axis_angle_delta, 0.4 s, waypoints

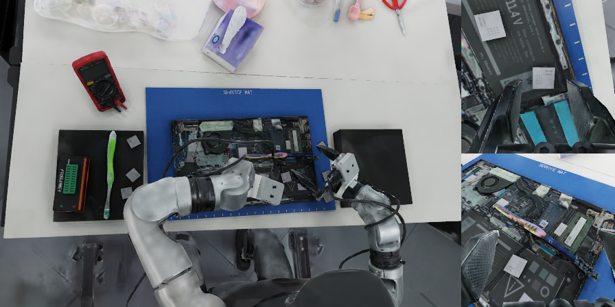R 294 -138 91, 65 61 -45, 65 -75 -8, 86. L 228 15 52, -9 -25 -97, -95 31 1, 39. Camera 150 200 858, 20 -20 -96, -3 -98 19

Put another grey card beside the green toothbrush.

right position: 0.0 0.0 0.0
left position: 0.1 0.2 -1.8; rotation: 0.97 0.25 0.06 0.3; gripper: 4.1
